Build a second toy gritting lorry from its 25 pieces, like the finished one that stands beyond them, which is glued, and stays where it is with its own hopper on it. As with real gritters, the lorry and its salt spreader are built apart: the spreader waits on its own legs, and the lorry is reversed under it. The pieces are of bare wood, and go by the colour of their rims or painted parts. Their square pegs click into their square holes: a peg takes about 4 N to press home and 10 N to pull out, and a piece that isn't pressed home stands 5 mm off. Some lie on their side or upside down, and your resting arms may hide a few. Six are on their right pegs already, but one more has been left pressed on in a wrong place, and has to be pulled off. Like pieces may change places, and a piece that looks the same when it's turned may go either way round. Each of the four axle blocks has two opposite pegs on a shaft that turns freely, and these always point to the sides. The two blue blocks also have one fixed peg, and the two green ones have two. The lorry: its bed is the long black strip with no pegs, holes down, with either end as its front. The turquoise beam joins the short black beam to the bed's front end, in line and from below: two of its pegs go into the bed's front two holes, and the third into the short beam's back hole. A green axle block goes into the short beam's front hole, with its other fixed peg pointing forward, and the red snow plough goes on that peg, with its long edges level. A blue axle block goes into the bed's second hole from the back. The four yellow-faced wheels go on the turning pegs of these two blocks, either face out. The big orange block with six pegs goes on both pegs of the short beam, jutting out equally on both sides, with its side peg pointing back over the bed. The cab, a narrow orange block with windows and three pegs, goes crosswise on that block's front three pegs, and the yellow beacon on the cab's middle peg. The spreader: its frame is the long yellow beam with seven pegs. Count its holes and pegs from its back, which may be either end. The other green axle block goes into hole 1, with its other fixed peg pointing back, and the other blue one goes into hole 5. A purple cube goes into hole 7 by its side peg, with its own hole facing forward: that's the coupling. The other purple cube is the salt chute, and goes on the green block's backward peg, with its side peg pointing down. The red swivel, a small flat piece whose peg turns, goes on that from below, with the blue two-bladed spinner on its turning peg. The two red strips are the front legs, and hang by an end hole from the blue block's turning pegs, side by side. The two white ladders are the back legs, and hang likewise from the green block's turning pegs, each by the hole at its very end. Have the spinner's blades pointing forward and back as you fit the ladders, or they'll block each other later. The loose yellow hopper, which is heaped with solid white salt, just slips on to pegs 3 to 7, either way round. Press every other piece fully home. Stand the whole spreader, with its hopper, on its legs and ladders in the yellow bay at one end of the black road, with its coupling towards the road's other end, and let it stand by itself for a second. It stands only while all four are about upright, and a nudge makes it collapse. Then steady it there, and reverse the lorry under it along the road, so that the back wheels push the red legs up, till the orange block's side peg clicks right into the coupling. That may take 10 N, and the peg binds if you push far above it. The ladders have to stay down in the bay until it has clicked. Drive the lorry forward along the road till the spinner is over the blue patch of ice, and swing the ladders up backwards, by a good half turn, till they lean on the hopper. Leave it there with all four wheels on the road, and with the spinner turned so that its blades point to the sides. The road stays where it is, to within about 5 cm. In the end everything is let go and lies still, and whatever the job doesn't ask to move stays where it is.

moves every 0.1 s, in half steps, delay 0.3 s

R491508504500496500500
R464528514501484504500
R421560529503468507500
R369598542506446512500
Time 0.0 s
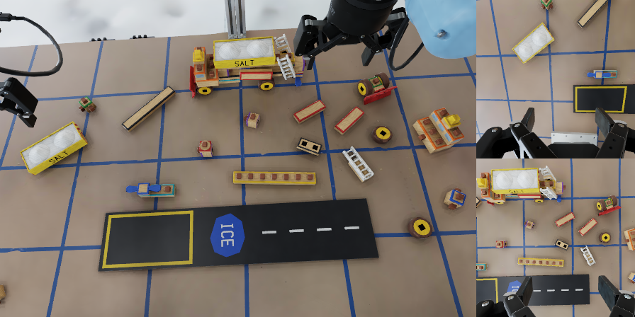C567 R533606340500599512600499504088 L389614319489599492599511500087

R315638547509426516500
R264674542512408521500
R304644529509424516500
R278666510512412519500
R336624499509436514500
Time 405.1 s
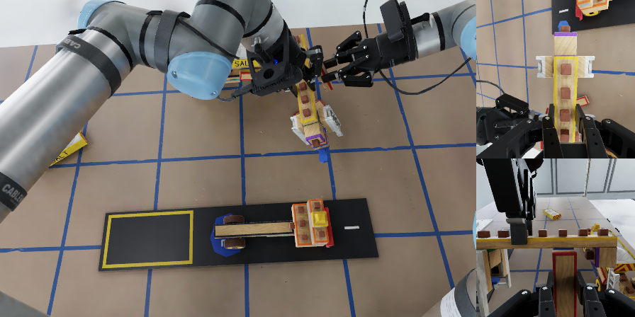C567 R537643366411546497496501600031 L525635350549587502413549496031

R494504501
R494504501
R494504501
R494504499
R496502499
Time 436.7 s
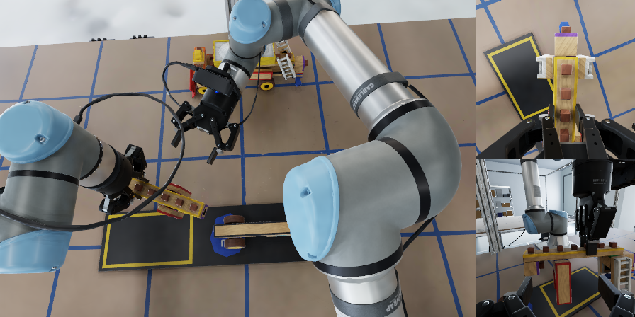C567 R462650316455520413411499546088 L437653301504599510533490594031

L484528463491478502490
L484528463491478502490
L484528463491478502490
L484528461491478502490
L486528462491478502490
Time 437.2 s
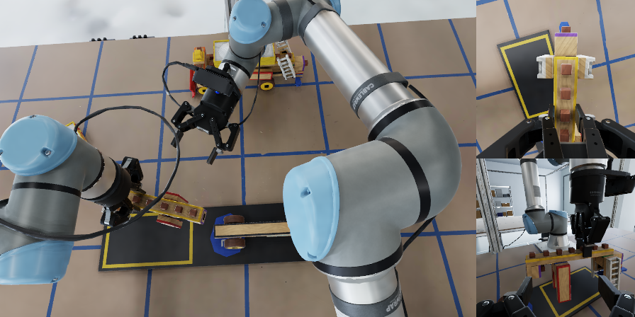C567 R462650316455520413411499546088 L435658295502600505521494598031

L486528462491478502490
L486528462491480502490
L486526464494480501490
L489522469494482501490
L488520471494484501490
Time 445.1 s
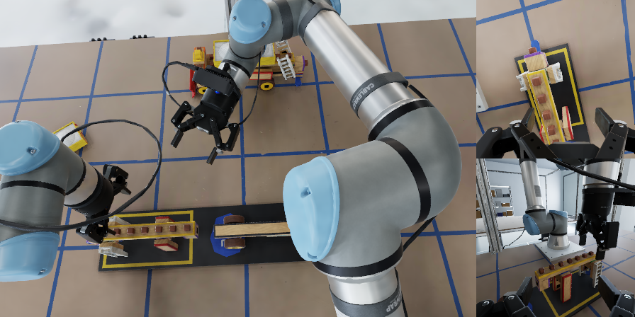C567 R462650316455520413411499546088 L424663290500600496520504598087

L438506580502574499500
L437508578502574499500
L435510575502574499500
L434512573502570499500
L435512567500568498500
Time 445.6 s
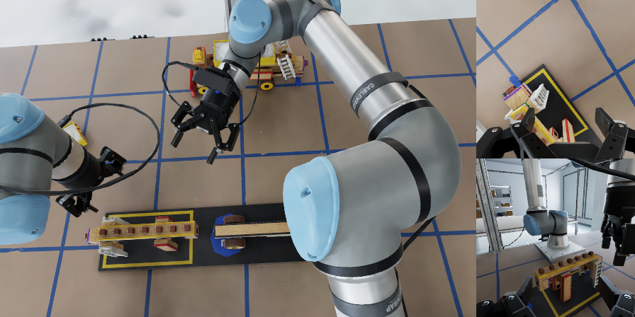C567 R462650316455520413411499546088 L416664302501600497554503584087

L438512564500564498500
L444512557500558498500
L449512550500552498500
L455512543502544499500
L464510533502534499500
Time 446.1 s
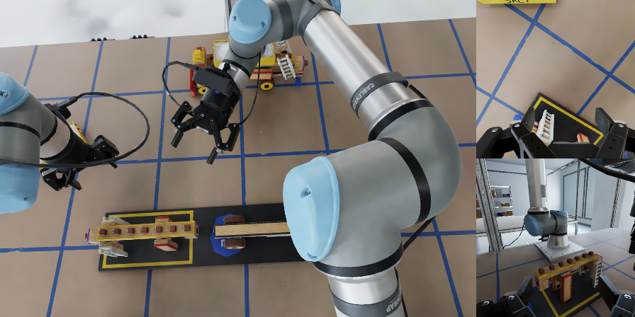C567 R462650316455520413411499546088 L405665313501600497583501556087

L474508525502524500500
L482506516500516500500
L489504510500508500500
L495502505
L498502501
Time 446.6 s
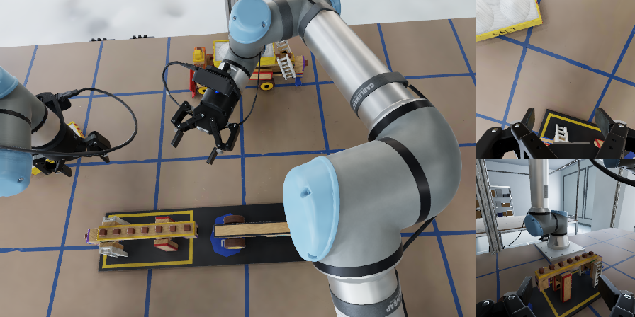C567 R462650316455520413411499546088 L399667319501600498593500537087

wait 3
L498502501500502500500
L495504505500506500500
L487504511500514500500
L477506519500522500500
L467508527500530500500
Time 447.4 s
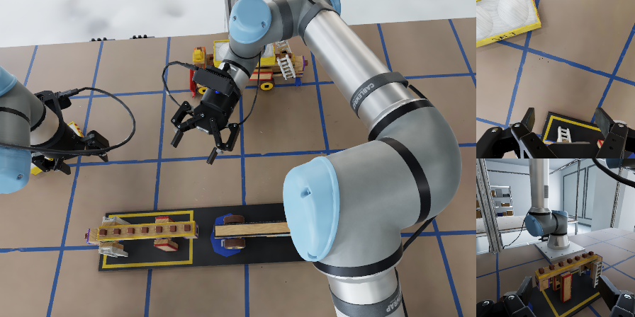C567 R462650316455520413411499546088 L398667320501600498594500534087

L457510535500538500500
L447514541502546500500
L440516546502554499500
L431520550502560499500
L424522552502566499500
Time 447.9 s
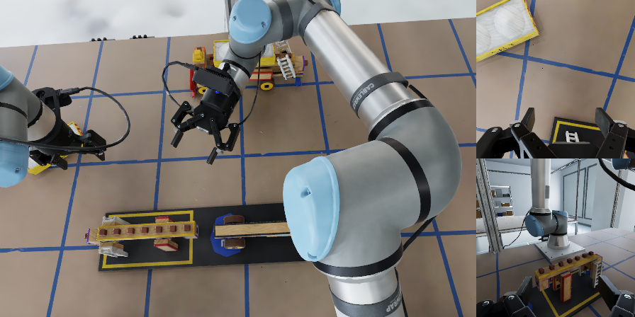C567 R462650316455520413411499546088 L394668323501600498597500522087

L419526555502568499500
L415528556502572499500
L411530555502574500500
L408532553502574500500
L406534550502574500500
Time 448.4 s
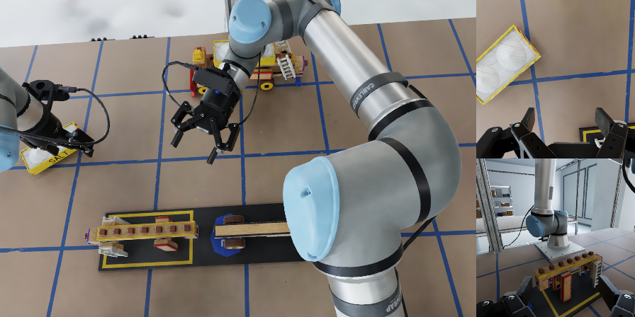C567 R462650316455520413411499546088 L385671330501600498600499494087

L407534548500574500500
L408534544500570500500
L410534541500568500500
L416534536502564500500
L423532531502558500500
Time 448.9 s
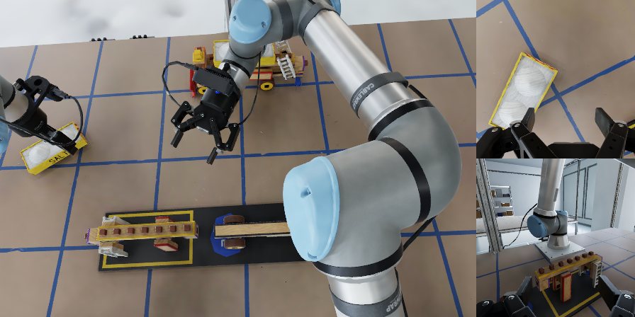C567 R462650316455520413411499546088 L370676338500600499589499454087

L431528525502552500500
L442524521500544500500
L453520516500534500500
L466514513500524500500
L478510507500516500500
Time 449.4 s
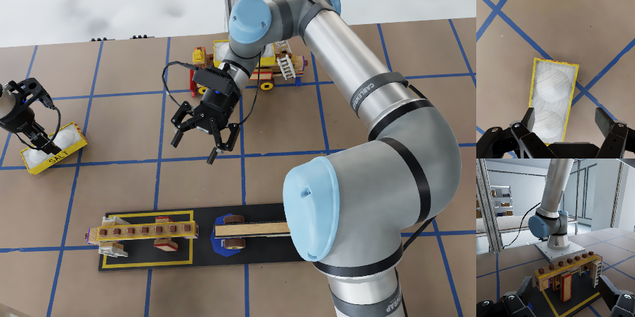C567 R462650316455520413411499546088 L358681344500600499569500428087

L487504505500508500500
L493502503
hold
hold
hold
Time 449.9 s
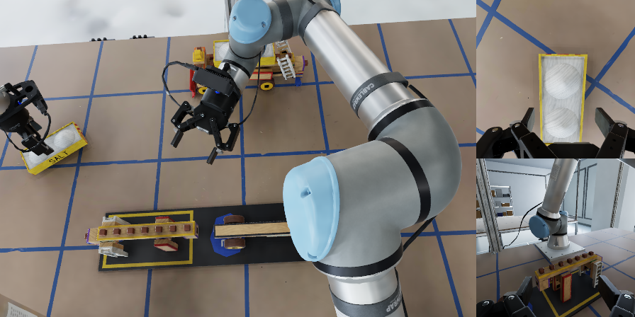C567 R462650316455520413411499546088 L353683345500600499560499420087

hold
L500502500
L500504500
L500510500
L500514500
L500522500
L500528498
L500528498
L500528498
L500526500
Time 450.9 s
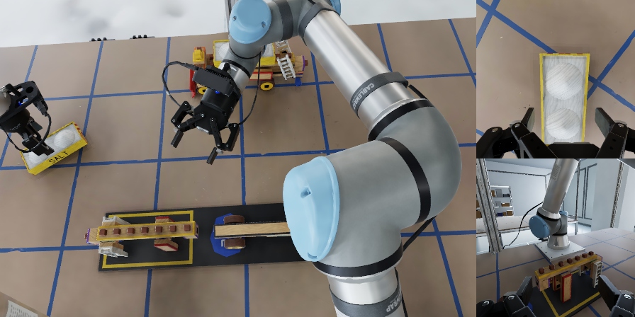C567 R462650316455520413411499546088 L353685346500600500559500419087

L502526500
L502520500
L502520499
L502518499
L502518499
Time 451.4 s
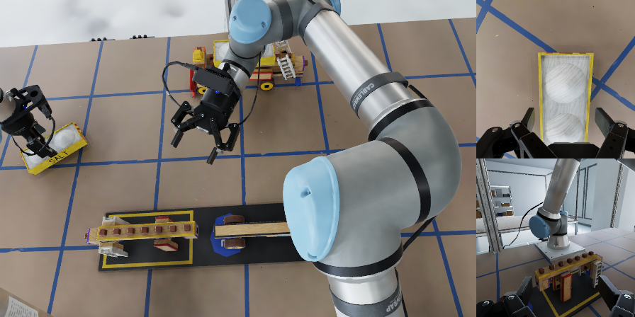C567 R462650316455520413411499546088 L352689346500600500559500419087

L502516499
L502514499
L502512499
L502512499
L502512499
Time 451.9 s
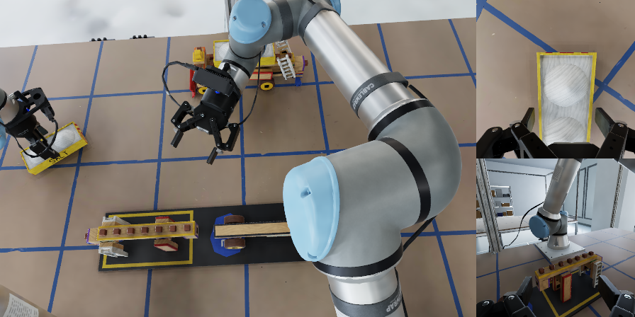C567 R462650316455520413411499546088 L352691346500600500559500419087

L502512499
L502512500
L502510500
L502510500
L502508499
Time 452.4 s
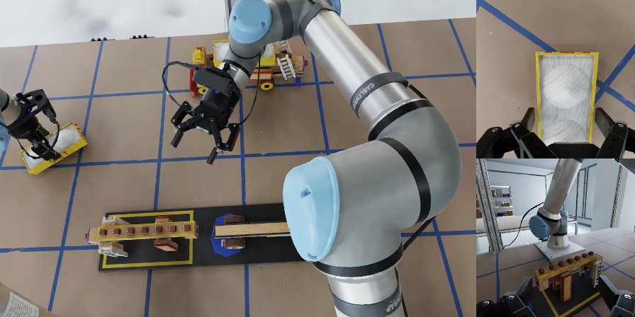C567 R462650316455520413411499546088 L352693346500600500559500419087

L502508499
L502508499
L502510499
L502510499
L502508499
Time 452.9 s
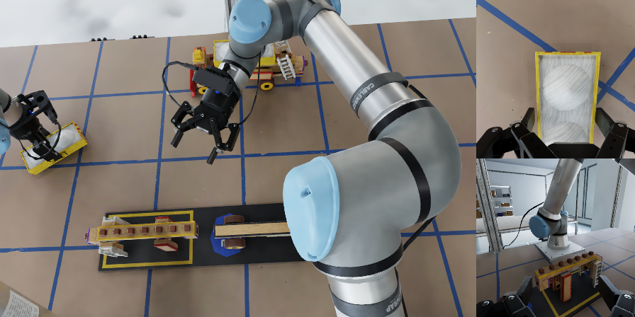C567 R462650316455520413411499546088 L352694346500600500559500419087

L502508499
L502508499
L502506499500502498460
L502506499500502498460
L502504500500502500460
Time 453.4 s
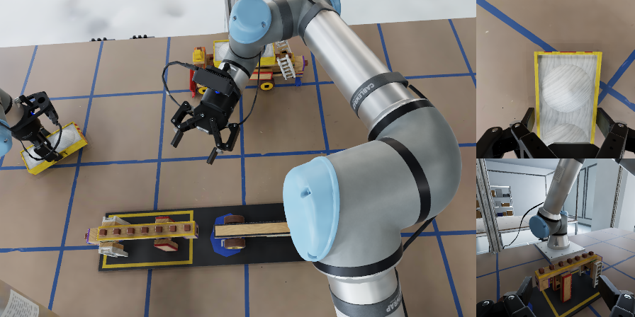C567 R462650316455520413411499546088 L352695346500600500559500419087

hold
L500502500500500500460
L500502500500500500460
L500502498500500500460
hold
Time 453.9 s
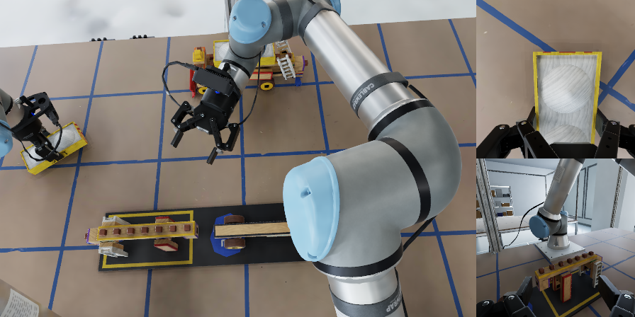C567 R462650316455520413411499546088 L353696346500600500559499419077

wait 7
L500500498
L500496498
L500490498
L500482498
L500472498
L500462500
L500456502
L500454502
L500456502
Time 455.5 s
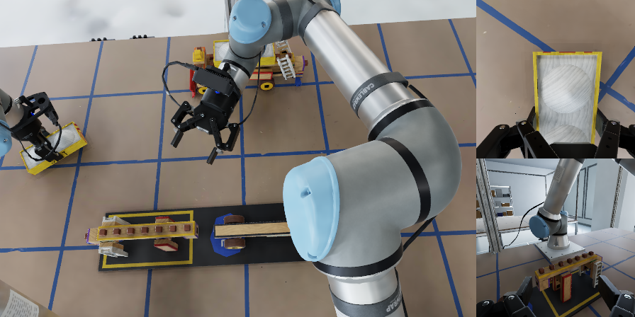C567 R462650316455520413411499546088 L353695345501600499559499419077

L500458502
L500466502
L500472502
L500480500
L500486500
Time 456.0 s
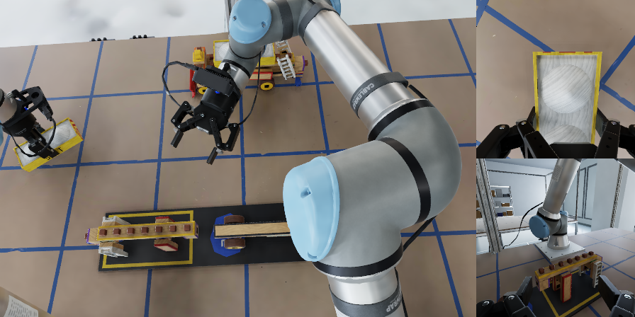C567 R462650316455520413411499546088 L353689345501600499559499419077

L500490500
L500492502
L500492502
L500494502
L500496500
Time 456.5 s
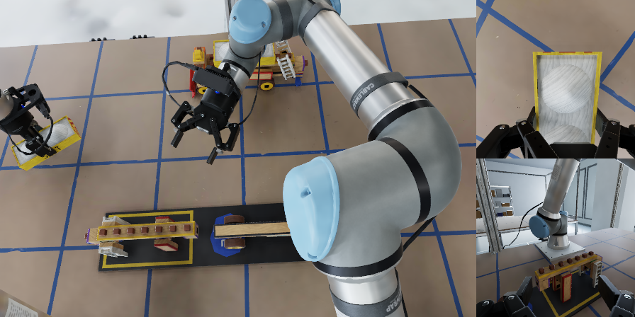C567 R462650316455520413411499546088 L353687345501600499559499419077

hold
hold
hold
hold
hold
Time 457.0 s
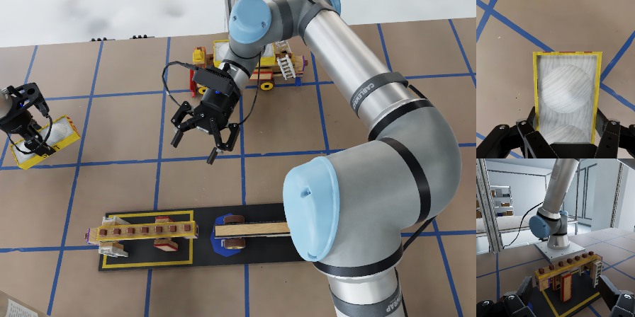C567 R462650316455520413411499546088 L353686345500600500559500419077

L517494496
L564470482500508500490
L631436458500518500490
L707402423500530500490
L681414429500526500490
L727398388500534500490
L671426410500526500490
L715416363500534500490
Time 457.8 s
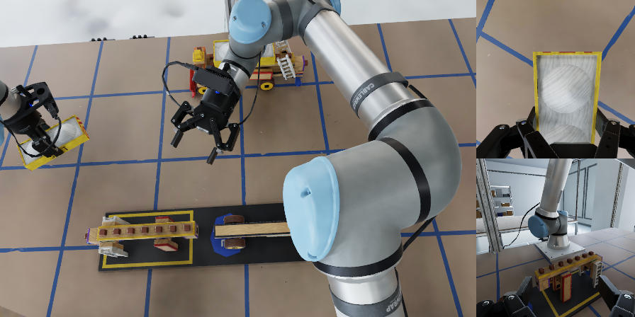C567 R462650316455520413411499546088 L366679341500600500554500416077

L663438390500526500490
L702430337500534500490
L653450369500526500490
L682450316500534502490
L636466355500526502490
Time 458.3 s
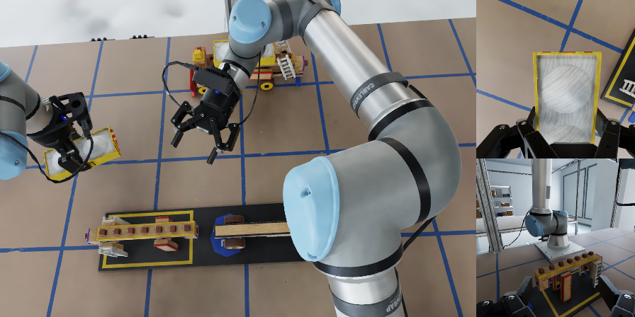C567 R462650316455520413411499546088 L395666325500600500540500408077

L653470310498534501490
L651480283498538500490
L618486320498532500490
L608496309500532500490
L587506327500530500490
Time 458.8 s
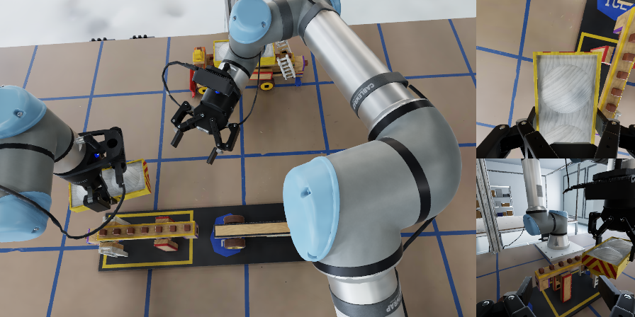C567 R462650316455520413411499546088 L418660304500600500526500404077

L566508355500524500490
L544508397500516500490
L525506438500510500490
L512504466
L506502485
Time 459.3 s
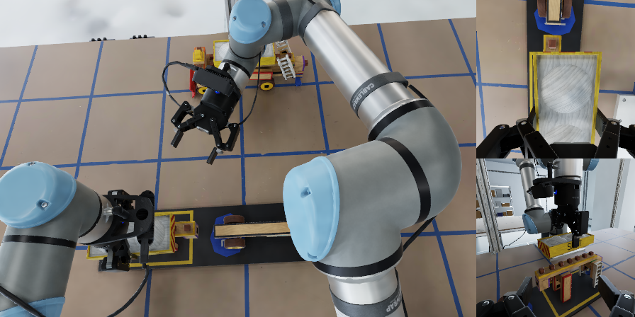C567 R462650316455520413411499546088 L436658274500600500509500400077

L504502493
L501502496
hold
hold
hold
